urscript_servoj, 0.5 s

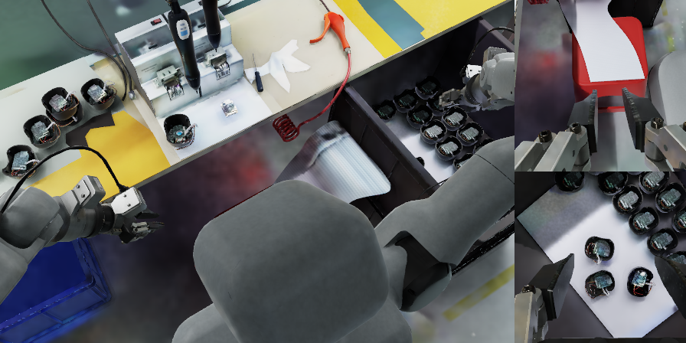R joints -74 -32 -21 84 142 -21 -7, 305 -747 12, 27 -21 -94, -61 -79 0, 70. L joints -76 -34 113 -119 -72 20 42, 356 76 152, 1 -57 -82, -100 -1 0, 21. Camera -74 93 1089, 40 -24 -88, -51 -86 0
servoj([-1.2950, -0.5521, -0.3752, 1.4590, 2.4734, -0.3656, -0.1273]) # right
rq_move(77) # right
servoj([-1.3261, -0.5954, 1.9650, -2.0834, -1.2602, 0.3528, 0.7335]) # left
rq_move(202) # left

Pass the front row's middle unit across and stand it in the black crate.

halt
